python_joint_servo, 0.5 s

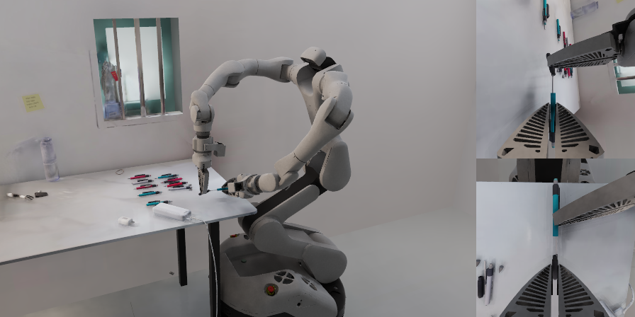R joints 28 1 -124 -53 4 44 58, 529 44 49, 3 1 -100, -8 100 0, 9. L joints -25 66 150 -109 -136 5 -31, 433 49 43, 32 -86 -40, -2 -43 90, 9. Camera 975 1682 810, -32 -88 -34, -94 35 0
right.servo_j([0.483, 0.018, -2.160, -0.917, 0.073, 0.762, 1.016])
right.gripper.move(0.009)
left.servo_j([-0.436, 1.156, 2.622, -1.904, -2.369, 0.085, -0.544])
left.gripper.move(0.009)

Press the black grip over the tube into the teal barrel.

right.gripper.move(0.000)
left.servo_j([-0.429, 1.152, 2.623, -1.908, -2.367, 0.073, -0.550])
left.gripper.move(0.000)
